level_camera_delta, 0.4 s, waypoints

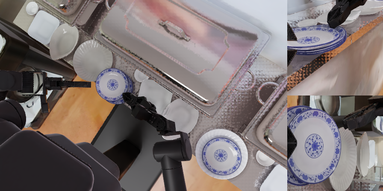R -232 822 54, -76 42 50, 55 -1 84, 0. L -405 796 98, 86 50 1, -50 86 7, 15. Camera 862, -18 98 6, 98 18 0

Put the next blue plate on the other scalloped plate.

R496501503500500500500 L500500500500500500501
